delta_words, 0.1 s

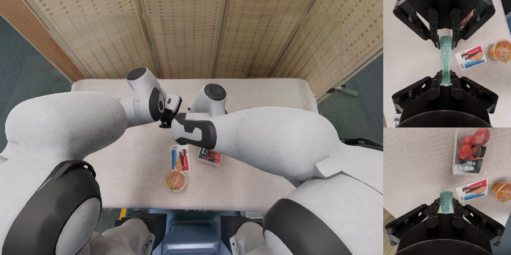R -18 756 330, -24 97 6, -28 -1 -96, 33. L -104 749 354, 24 97 -7, -29 0 -96, 20. Camera 878, -2 92 40, 100 2 0

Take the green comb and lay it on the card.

R right 1 tipaway 0 close 33 L up 1 near 1 tipnear 1 open 27
